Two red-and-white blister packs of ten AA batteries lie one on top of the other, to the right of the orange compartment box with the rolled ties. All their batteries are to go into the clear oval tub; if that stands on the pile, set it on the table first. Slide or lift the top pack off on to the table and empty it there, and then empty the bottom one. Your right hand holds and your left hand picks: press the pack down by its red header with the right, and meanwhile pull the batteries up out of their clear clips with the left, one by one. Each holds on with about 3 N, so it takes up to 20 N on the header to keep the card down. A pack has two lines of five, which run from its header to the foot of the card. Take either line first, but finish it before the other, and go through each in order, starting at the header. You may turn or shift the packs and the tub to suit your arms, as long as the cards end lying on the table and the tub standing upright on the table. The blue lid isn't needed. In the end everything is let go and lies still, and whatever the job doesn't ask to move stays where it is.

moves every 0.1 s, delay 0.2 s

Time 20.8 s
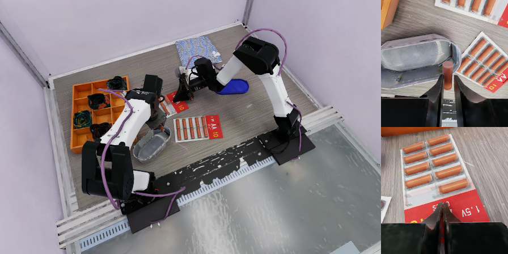C559 R479713416407525472475513596000 L468693368487592537569482570013

R504506498498500498500
R504506498
R504506498
R504506498
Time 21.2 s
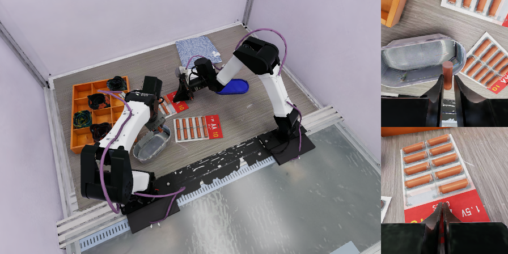C559 R479713416407525472475513596000 L467693367486592537569483570013

R504505498
R504505498 L498514500494500501490
R503505498 L494528499488500502490
R503505498 L495541499483500503490
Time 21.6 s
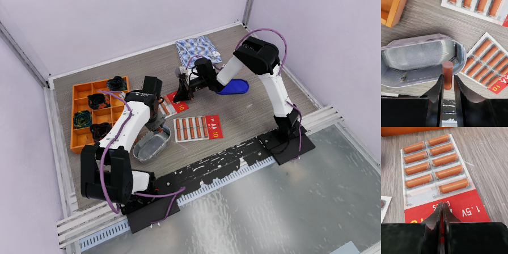C559 R479713416407524472475513596000 L467693367486592537569483570013

R503505498 L498547499482501503490
R503505498498500498500 L499534503488501502490
R503505498 L500521505493501501490
R503505498 L500507507499501500514
